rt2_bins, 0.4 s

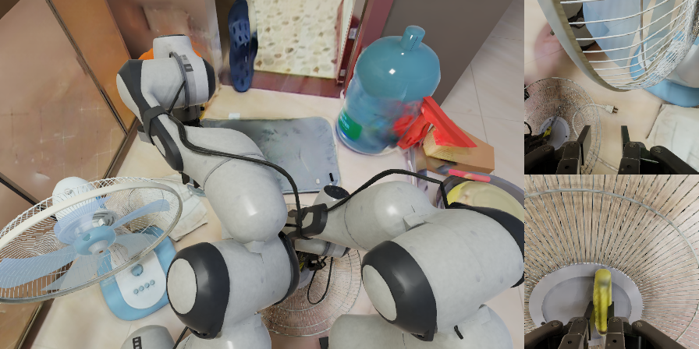R 274 -141 31, -27 21 -94, -83 -54 11, 16. L 462 149 352, -49 8 -87, 57 79 -25, 35. Camera 19 33 1080, 51 -8 -86, -16 -99 0

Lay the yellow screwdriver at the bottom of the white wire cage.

0 128 128 128 128 127 128 255 128 128 128 128 128 128 155
